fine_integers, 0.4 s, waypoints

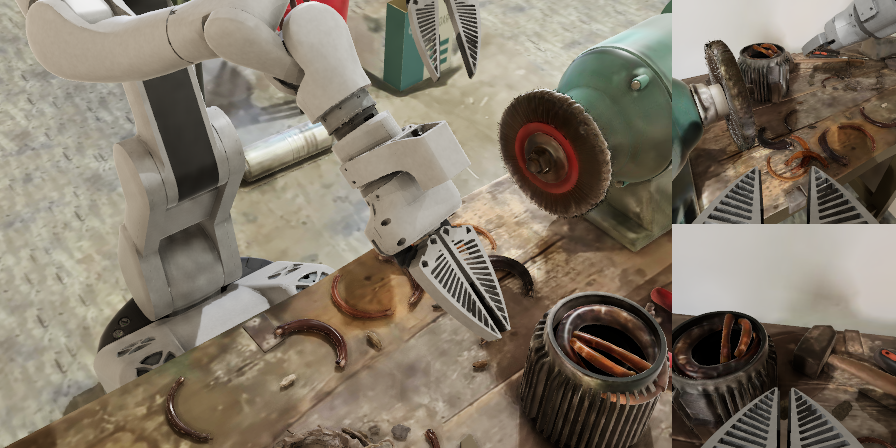R 753 -55 132, 79 13 -61, 16 -99 0, 7. L 430 174 180, 74 -37 -56, -45 -89 0, 39. Base. Camera 1092 -491 770, -59 42 -69, 58 81 0
75329,-5468,13159,-27458,-2205,-13606,714,43008,17412,18040,25288,-5989,13381,3887,0,0,0

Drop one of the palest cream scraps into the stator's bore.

75911,-4285,15837,-27133,-2627,-13682,0,43007,17414,18032,25309,-5982,13378,4018,0,0,-1
